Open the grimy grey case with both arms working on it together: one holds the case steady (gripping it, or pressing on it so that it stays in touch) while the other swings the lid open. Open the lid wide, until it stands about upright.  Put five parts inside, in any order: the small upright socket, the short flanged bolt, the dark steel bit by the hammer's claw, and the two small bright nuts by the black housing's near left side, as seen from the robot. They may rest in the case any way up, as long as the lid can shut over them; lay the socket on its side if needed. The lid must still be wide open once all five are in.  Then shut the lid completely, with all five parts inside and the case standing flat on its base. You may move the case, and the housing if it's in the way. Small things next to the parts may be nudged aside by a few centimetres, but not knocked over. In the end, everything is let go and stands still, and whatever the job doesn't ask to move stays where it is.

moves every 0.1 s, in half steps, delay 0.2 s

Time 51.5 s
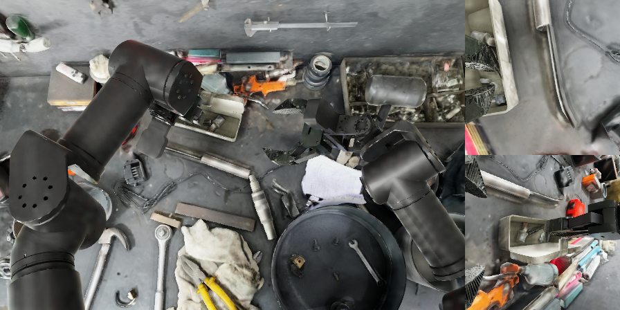C578 R516729317425562522528500596087e601678226 L473741328505599511410500544020e442641262

L498504500
L498504500
hold
hold
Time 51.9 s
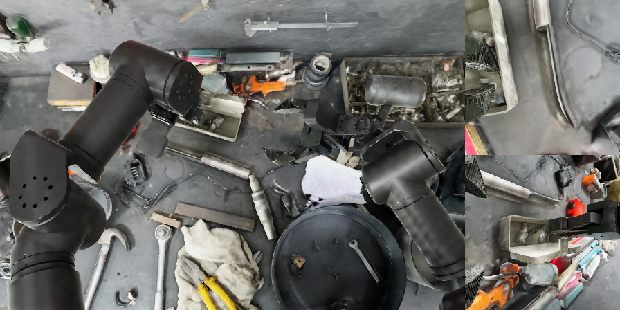C578 R516729317425562522528500596087e601678226 L473742328506599511410500544020e442641261

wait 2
L498482498
L498464496
L498424496
L496396496
L504384520508480497500
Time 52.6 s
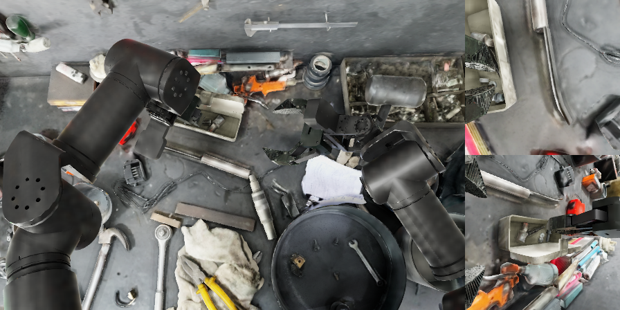C578 R516729317425562522528500596087e601678226 L472736326504599510410500544020e439640261

L513388541514462495500e470478498
L525426568513462493500e515468513
L517460594510468497500
L522482576506484498500
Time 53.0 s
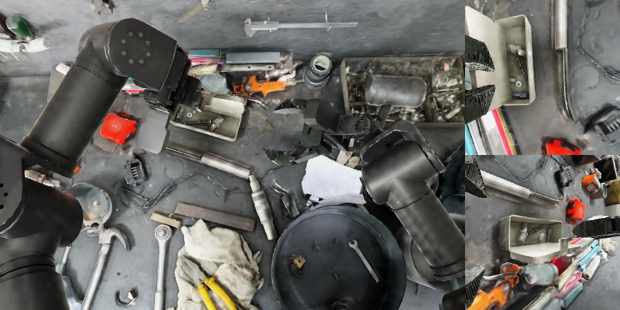C578 R516729317425562522528500596087e601678226 L474717333504598517403500526020e438635262

L514492551
L502496524
L499492508
L496496502
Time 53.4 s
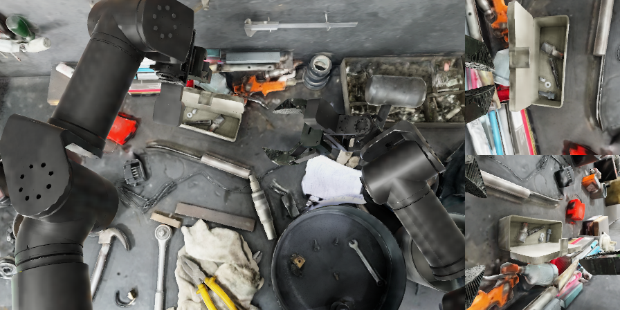C578 R516729317425562522528500596087e601678226 L478715344504598520402500519020e450628266

L498498502
hold
L500496500
hold
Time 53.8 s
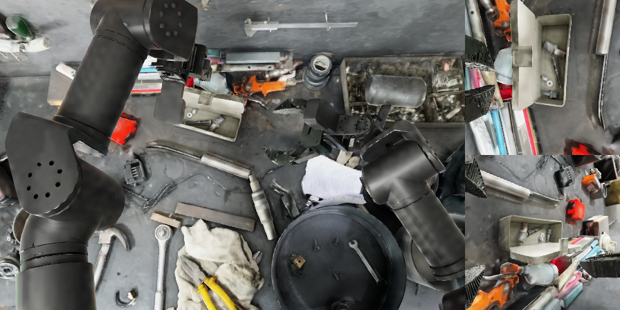C578 R516729317425562522528500596087e601678226 L478715344504598520402500519020e452627266

hold
hold
hold
L500518500
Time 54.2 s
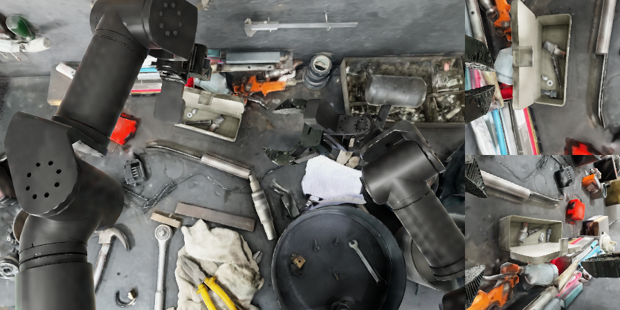C578 R516729317425562522528500596087e601678226 L478715344504598520402500519020e452628266

L500538500
L497554488
L494556477
L489534459
L488510445
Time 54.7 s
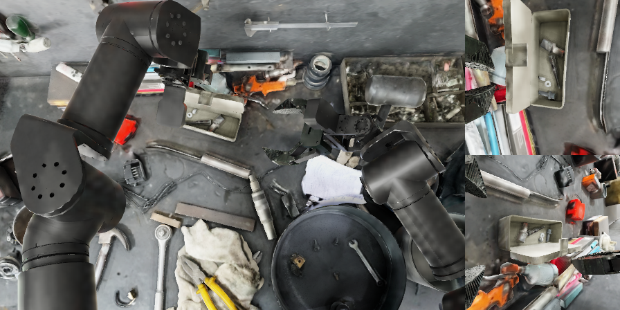C578 R516729317425562522528500596087e601678226 L477723343503598521402499519020e448632265

L486510443
L488520443
L490534445
L490542451
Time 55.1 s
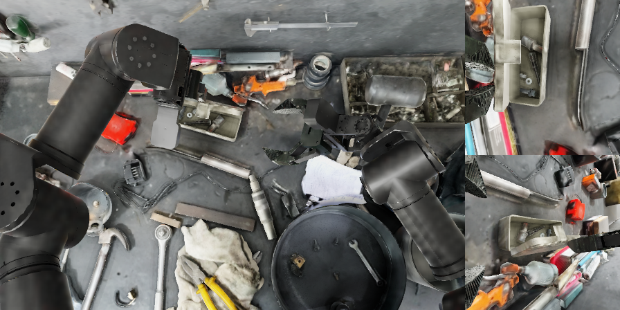C578 R516729317425562522528500596087e601678226 L474724333503598521402499519020e434640260

L493544461
L494540471
L499530484
L499522492
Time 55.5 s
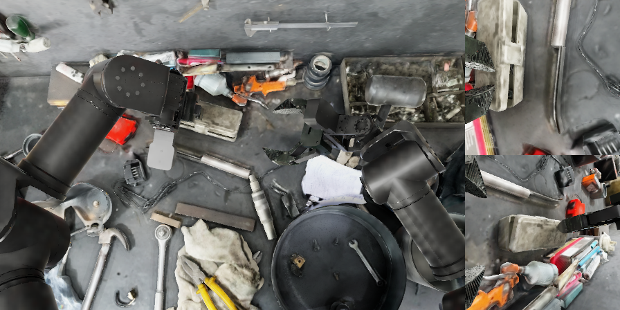C578 R516729317425562522528500596087e601678226 L472732326504598521402500519020e427646255

L500512496
L500508498
L500496498
L500484496
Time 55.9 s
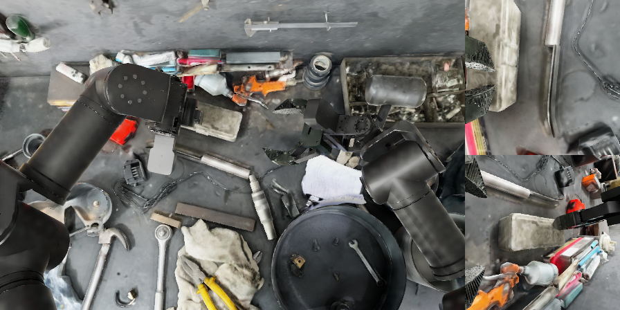C578 R516729317425562522528500596087e601678226 L472734326504598521402500519020e427647254

L500486498
L498492502
hold
hold
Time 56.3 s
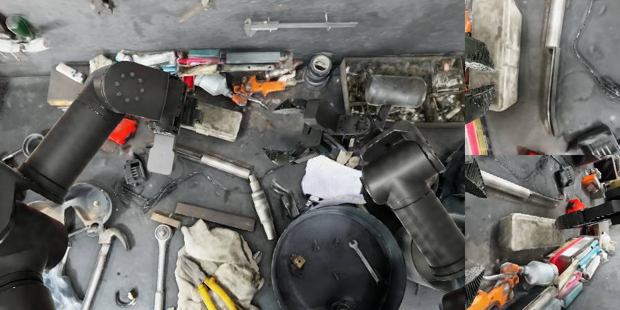C578 R516729317425562522528500596087e601678226 L472732325504598520402500519020e426646254

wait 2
L500480498
L498462496
L481438493502500500513
L463424485502500500513
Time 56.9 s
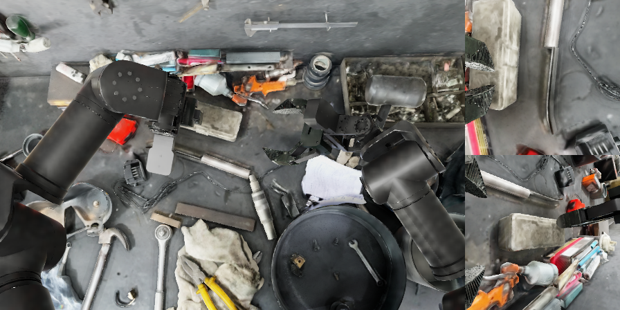C578 R516729317425562522528500596087e601678226 L472728324504598520402500519020e424645253

L447428484502500500529
L443438484502500500522
L453454486500500500524
L465466489500500500515
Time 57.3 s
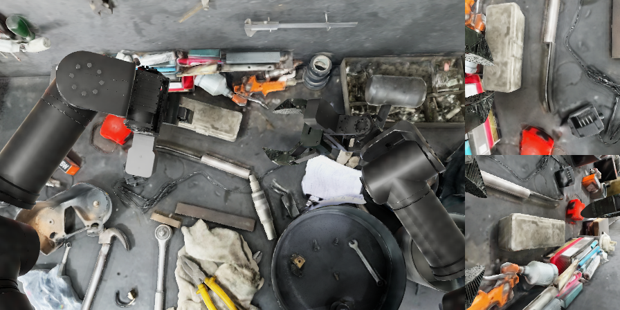C578 R516729317425562522528500596087e601678226 L463715320504598520402500519046e417641250

L484482495502500500509
L494494500
hold
hold
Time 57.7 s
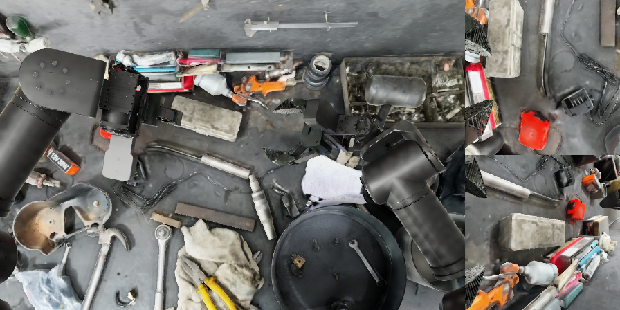C578 R516729317425562522528500596087e601678226 L459710319504598521402500519060e412639248

hold
hold
hold
hold
